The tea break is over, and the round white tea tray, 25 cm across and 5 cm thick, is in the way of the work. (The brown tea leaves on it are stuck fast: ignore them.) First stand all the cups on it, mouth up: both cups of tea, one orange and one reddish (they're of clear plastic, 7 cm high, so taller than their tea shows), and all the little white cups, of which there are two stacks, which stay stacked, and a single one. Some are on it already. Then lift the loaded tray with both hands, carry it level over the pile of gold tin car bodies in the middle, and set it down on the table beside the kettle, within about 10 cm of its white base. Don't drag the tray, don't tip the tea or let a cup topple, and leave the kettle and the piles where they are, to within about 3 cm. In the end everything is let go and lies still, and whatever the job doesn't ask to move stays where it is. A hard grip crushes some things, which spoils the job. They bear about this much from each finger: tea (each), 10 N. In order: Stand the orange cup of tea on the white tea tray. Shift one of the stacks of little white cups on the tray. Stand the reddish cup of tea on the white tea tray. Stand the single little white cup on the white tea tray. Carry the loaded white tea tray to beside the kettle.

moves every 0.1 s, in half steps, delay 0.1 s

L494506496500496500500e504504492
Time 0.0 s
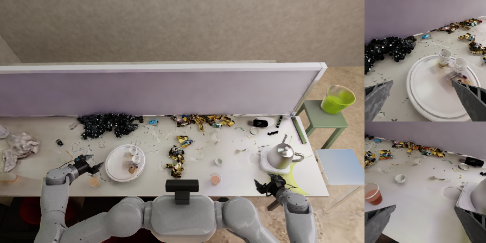C555 R599780356473559576594498535082e593712239 L374779382542556571586499449082e380719270

L481520481496482500500e514518471
L468540458492466500500e531534444
L459552440492456500500e548548422
L458560426490448499500e565558415
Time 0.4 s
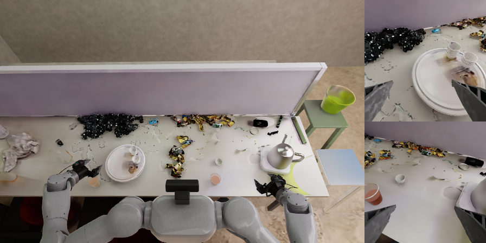C555 R599780356473559576594498535082e593712239 L367787375526561575595498469082e386724261

L460562416488444501500e579560416
L469558410488448503500e586556424
L478548415488454503500e583550438
L488534431490462501500e570538456
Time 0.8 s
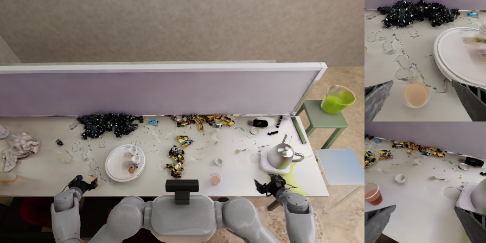C555 R599780356473559576594498535082e593712239 L359799359499568573600499503082e398734248

L494516460496478500500e545524474
L499504484498492500500e519510491
hold
hold
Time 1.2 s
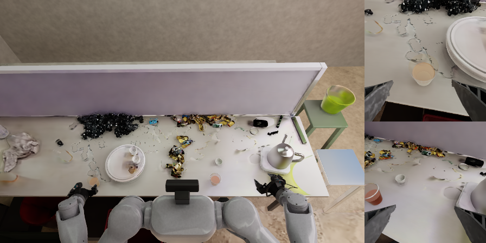C555 R599780356473559576594498535082e593712239 L358803351489571569599499517082e407738243

hold
hold
L499516510502500502495
L499532520500500500495
L501552528498500498495
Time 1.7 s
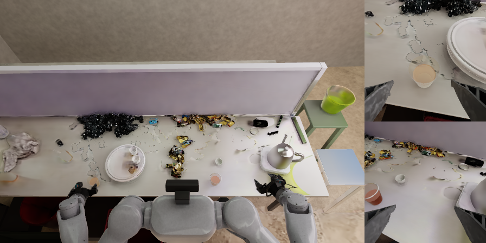C555 R599780356473559576594498535082e593712239 L358804353488571570599500517079e406739244

L496558538500500500495
L498552532
L498542532
L496540536
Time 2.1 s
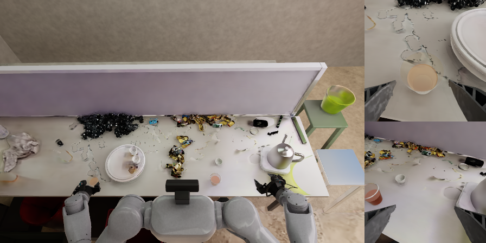C555 R599780356473559576594498535082e593712239 L358814359488571570599500517074e404744251

L496532532
L495524524
L495514512500500500495
L498506504500500500495
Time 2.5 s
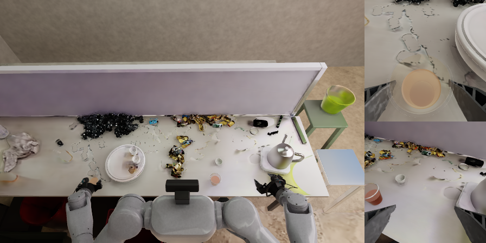C555 R599780356473559576594498535082e593712239 L357820365488571570599500517073e402747256

L500502500500500500495
L500502498500500500495
L500502498500500500495
L500502498498500500495
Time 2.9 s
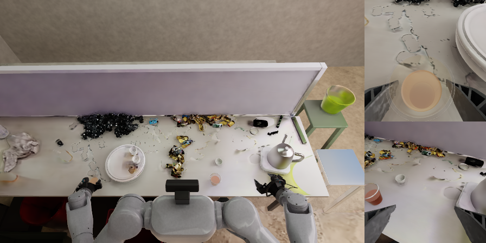C555 R599780356473559576594498535082e593712239 L357820365488570570599500517066e402748257

L500502498498500500495
L500500500500500500495
L500500500500500500495
hold
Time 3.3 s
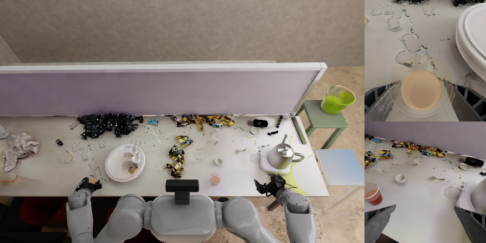C555 R599780356473559576594498535082e593712239 L357820365488571570599500517059e402747257

hold
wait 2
L500478500
L500456500
L498440504
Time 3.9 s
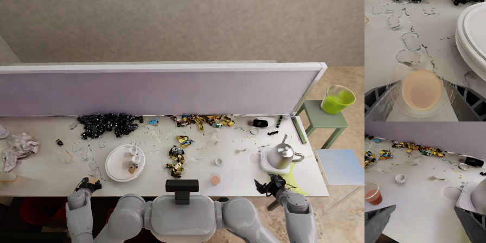C555 R599780356473559576594498535082e593712239 L357818364488572569598499517059e402747256

L500438504
L500460504
L500482506
L502494502
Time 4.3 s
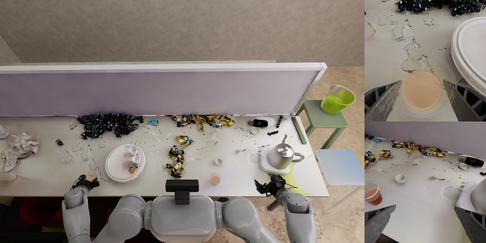C555 R599780356473559576594498535082e593712239 L356810364488571569598500517059e401744254

L502494504
L502494504
L502496504
L500496504
L500496502
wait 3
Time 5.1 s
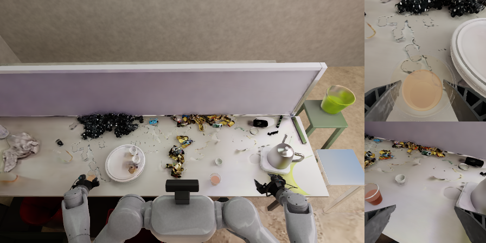C555 R599780356473559576594498535082e593712239 L357809365488571569599500517059e401744254

hold
L504480506500502500500
L509460513
L520454531500510502500
L532462546500514502500
L535468550500514500500
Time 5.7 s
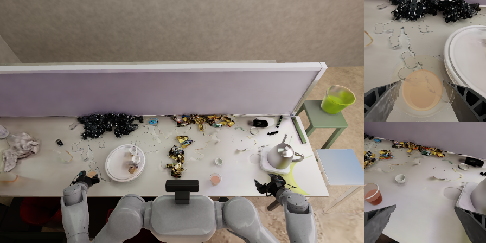C555 R599780356473559576594498535082e593712239 L360802369491571570599500513059e399743255

L539480554502516500500
L543490558500516500500
L543496558500516500500
L541498560500516500500
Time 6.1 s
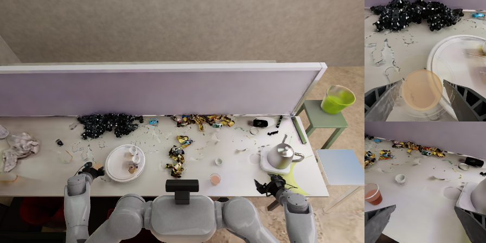C555 R599780356473559576594498535082e593712239 L368798380499571571600500502059e394742262

L541502560500516500500
L541500558500516500500
L541502558500516500500
L541504560500516502500
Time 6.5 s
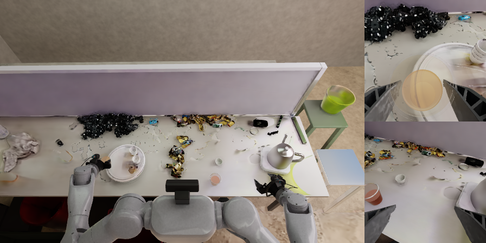C555 R599780356473559576594498535082e593712239 L377798392507571571600499490059e390742271

L539504558500516502500
L535510554500516500500
L528516546500512500500
L520516535500508502500
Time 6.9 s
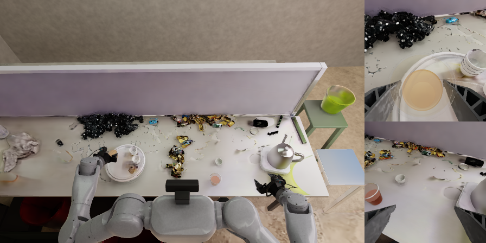C555 R599780356473559576594498535082e593712239 L385800403515570569598500479059e387742282

L518512529500508500500
L515510525498506500500
L503506514
L500510504
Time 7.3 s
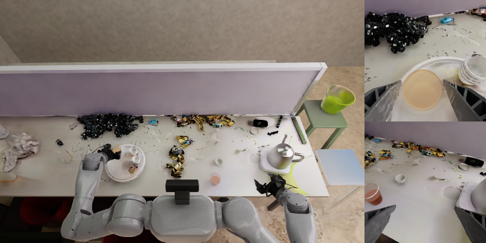C555 R599780356473559576594498535082e593712239 L389802408519571568597499474059e387743288

L498518500
L500520500
L498516500
L498514500
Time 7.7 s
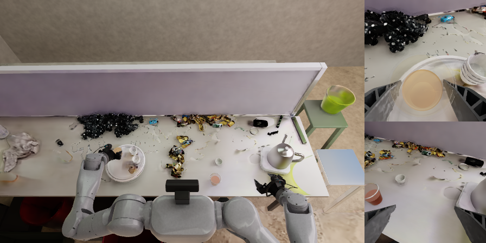C555 R599780356473559576594498535082e593712239 L389805409519571568597500474059e387744289

L498516500
L498516500
L498512500
L500506500
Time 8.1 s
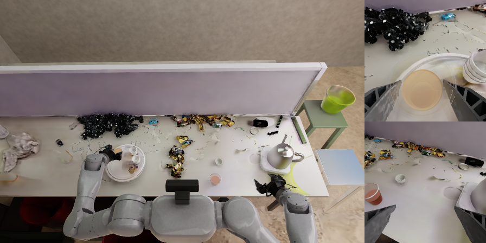C555 R599780356473559576594498535082e593712239 L389807409519571568597500474059e388745290

hold
hold
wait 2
L498502500500502500515
L498502500500502500515
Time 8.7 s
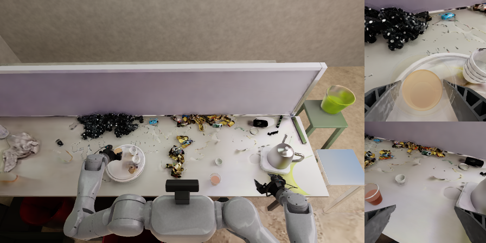C555 R599780356473559576594498535082e593712239 L389807409519571568596500474061e388745290

L496502498500500502509
hold
hold
hold
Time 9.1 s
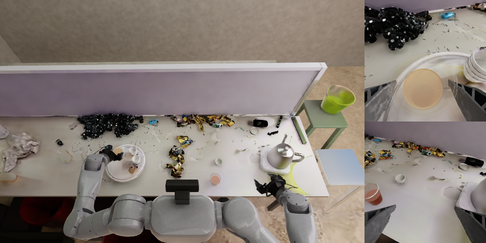C555 R599780356473559576594498535082e593712239 L389808409518571568596500474073e387744290

hold
L497486488
L493476478
L490456463
L488440455
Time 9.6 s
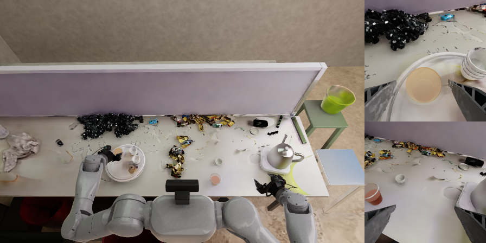C555 R599780356473559576594498535082e593712239 L388804406519571568596500474073e386742287

L492426468
L497420484
L500434496500500500487
L500452498502500500487
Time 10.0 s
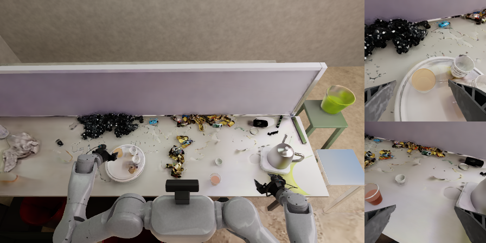C555 R599780356473559576594498535082e593712239 L387789401518571568597500474070e384737280

L500478498500500500492
L502494498
hold
hold
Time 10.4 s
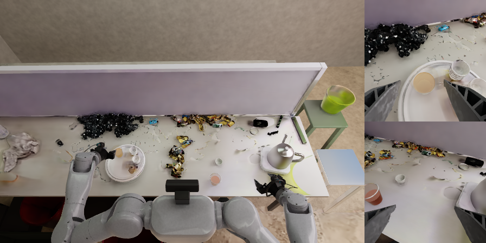C555 R599780356473559576594498535082e593712239 L387785400518571568596500474060e384736280

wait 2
L502500502e500500500
L506500504502498498500e500502500
L514500509504496498500e502504498
L521500511504494498500e502506498
L527500511504490498500e504506500
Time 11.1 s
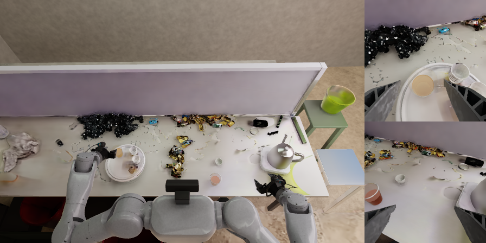C555 R599780356473559576594498535082e593712239 L388785402517570570597500476060e384736279

L533500512502488498500e504508500
L542502508502488498500e504508500
L544502506502488498500e506510500
L548506499498488496500e506512500
